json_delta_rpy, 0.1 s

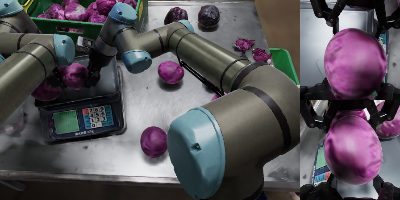R 527 297 193, -8 55 -83, 99 14 0, 70. L 509 378 208, 5 -16 -99, -96 -27 0, 75. Camera -6 15 859, 55 6 -83, 6 -100 -3

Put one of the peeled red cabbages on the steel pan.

{"right": {"position": {"x": -0.2, "y": 0.5, "z": -5.7}, "grip": 0.79}, "left": {"position": {"x": -0.2, "y": 0.5, "z": -5.7}, "grip": 0.85}}
